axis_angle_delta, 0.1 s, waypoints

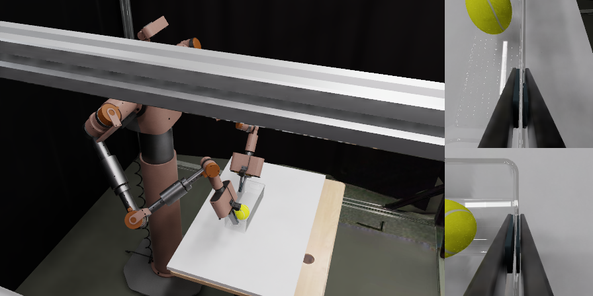R 483 -262 91, 42 -1 -91, -4 -100 0, 2. L 443 -59 90, -1 -65 -76, -100 4 -3, 2. Camera 865 -1476 1328, -28 78 -56, 94 34 0

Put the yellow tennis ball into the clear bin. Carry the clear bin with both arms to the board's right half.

right position: -0.1 -3.9 0.0; rotation: -0.26 -0.42 -0.87 0.3; gripper: 0.0
left position: -0.1 -4.0 0.1; rotation: -0.45 -0.80 0.41 0.6; gripper: 0.0
